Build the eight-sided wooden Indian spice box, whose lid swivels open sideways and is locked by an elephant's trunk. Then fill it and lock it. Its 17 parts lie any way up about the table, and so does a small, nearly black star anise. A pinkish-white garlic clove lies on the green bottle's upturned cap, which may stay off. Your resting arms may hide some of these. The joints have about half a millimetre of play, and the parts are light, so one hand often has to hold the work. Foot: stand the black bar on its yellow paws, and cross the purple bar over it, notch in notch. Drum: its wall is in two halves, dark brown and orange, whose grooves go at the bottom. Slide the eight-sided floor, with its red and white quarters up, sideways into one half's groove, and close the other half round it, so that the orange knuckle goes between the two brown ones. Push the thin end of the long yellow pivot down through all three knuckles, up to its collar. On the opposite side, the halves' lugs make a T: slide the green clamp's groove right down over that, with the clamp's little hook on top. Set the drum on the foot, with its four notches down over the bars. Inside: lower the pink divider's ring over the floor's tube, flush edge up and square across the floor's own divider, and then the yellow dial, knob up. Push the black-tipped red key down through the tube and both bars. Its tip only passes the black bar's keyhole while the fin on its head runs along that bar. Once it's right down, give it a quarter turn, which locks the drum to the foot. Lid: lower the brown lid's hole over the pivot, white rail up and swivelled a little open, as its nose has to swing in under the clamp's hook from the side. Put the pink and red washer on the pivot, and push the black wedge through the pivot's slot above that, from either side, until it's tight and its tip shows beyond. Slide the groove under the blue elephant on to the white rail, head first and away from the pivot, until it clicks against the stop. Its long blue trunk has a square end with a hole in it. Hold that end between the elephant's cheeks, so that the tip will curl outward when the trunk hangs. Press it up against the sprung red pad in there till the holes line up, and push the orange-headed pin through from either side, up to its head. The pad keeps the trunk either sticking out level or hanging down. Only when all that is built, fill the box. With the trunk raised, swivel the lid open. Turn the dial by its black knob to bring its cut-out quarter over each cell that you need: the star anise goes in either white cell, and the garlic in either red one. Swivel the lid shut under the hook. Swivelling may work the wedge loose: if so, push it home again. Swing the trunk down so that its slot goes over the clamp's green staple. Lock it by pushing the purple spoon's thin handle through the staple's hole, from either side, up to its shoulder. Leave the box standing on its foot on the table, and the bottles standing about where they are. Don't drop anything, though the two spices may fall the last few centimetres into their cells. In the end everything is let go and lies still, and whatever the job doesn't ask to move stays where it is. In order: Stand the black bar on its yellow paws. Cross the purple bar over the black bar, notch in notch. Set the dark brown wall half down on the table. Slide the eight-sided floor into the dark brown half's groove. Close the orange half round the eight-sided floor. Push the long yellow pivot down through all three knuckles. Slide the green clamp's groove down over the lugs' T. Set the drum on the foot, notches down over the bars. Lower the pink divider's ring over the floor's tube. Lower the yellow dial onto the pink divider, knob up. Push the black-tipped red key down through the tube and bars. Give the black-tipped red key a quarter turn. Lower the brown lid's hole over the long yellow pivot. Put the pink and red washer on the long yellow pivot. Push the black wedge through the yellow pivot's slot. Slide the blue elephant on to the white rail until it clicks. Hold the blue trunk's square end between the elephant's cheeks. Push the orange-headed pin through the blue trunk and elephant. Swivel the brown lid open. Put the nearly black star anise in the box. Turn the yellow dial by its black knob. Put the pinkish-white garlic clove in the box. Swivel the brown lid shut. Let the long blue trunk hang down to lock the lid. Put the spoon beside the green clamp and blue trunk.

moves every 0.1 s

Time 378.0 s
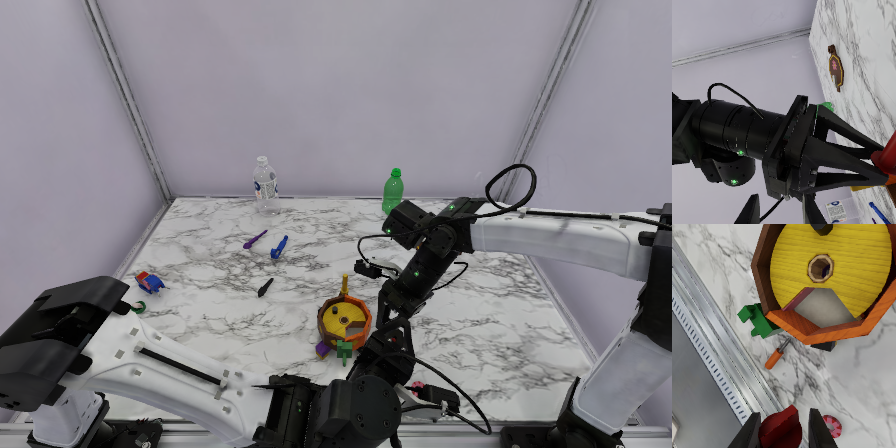C540 R523635337454586476556549567024 L527614321551509586477597504028

L503531493502499497500
L501533494501500497500
L499529495500500496500
L498529496500500495500
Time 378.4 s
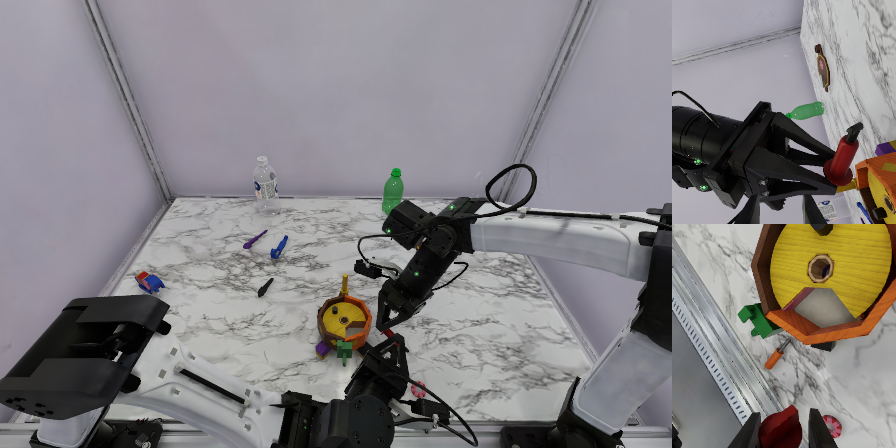C540 R523635337454586476556549567024 L527625321550508586476597505028

L499528496500500496500
L499521495500500496500
L501514498500500496500
L502510501500500496500
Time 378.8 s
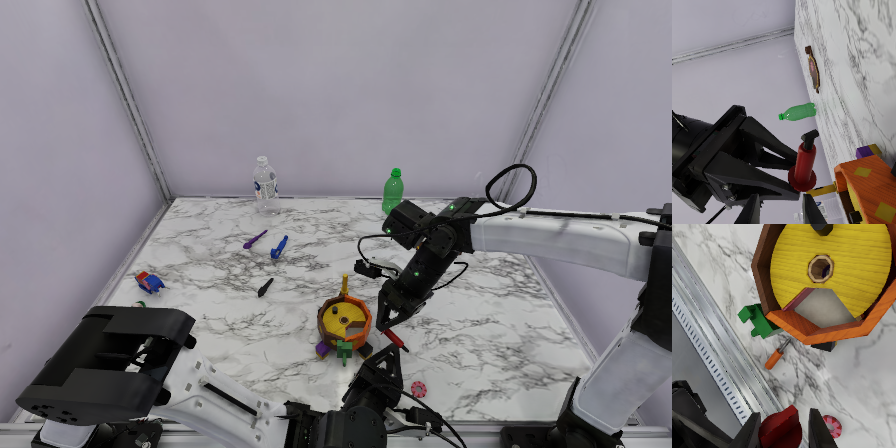C540 R523635337454586477556549567024 L526632321550508586477597505028

L502510503
L502512502
L502511503
L503510505
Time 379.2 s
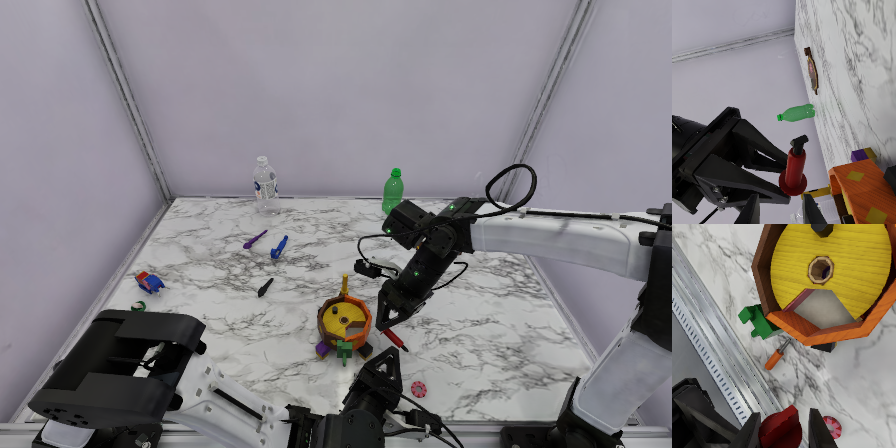C540 R523635338454586477556549567024 L526634321550507586479598505028

L503510507
L502510507
L503509505
L503506502
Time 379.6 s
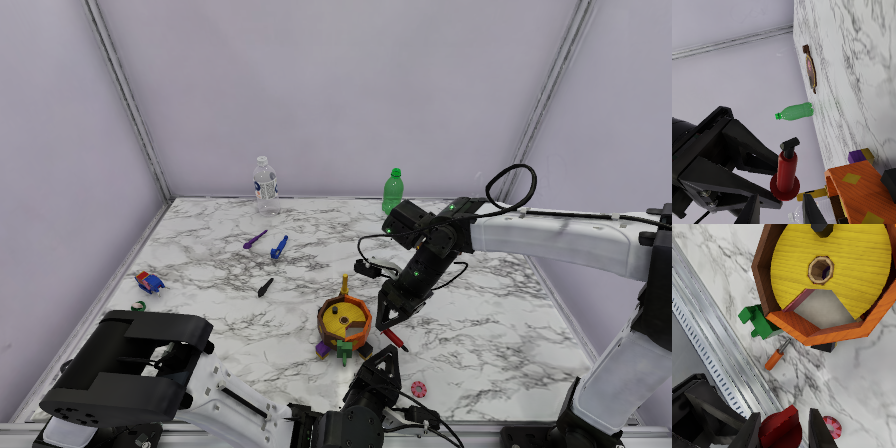C540 R523635338454586477556549567024 L526636323549507587479598505028

L503505501
L503504501
L503505501
L502505501
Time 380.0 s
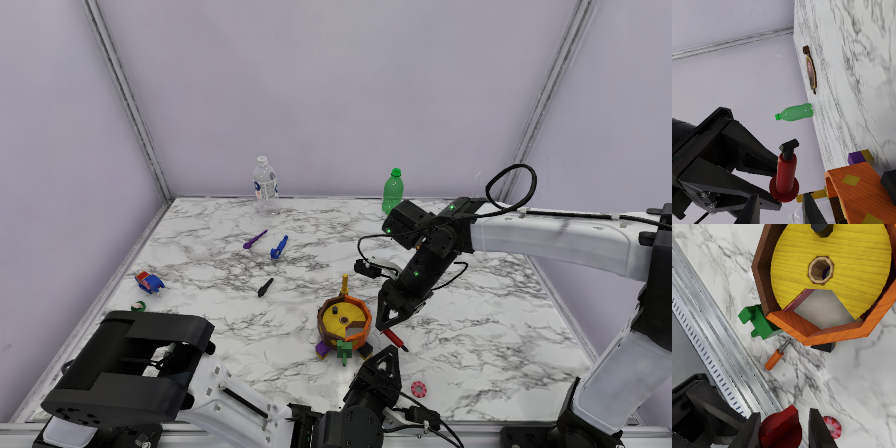C540 R523635338454586477556549567024 L526636323550506586479598505028

L502504501
L501502501
hold
hold
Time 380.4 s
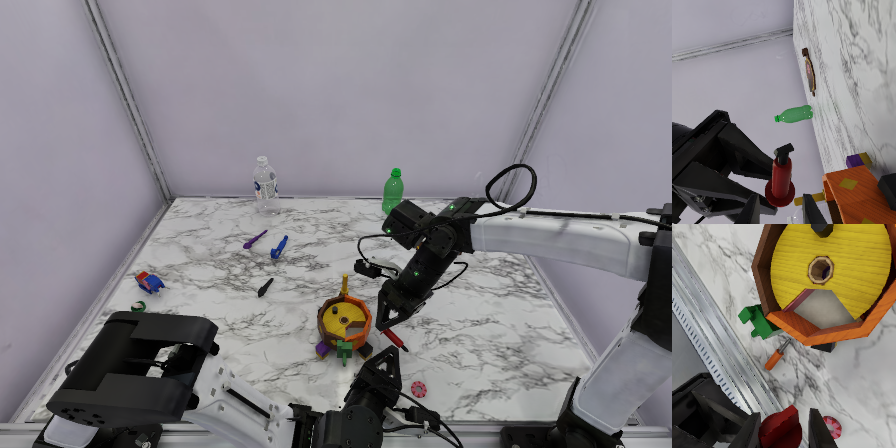C540 R523635338454586477556549567024 L527637323551506586480598505028

hold
hold
L504502505503497503500
L508503509505495505500
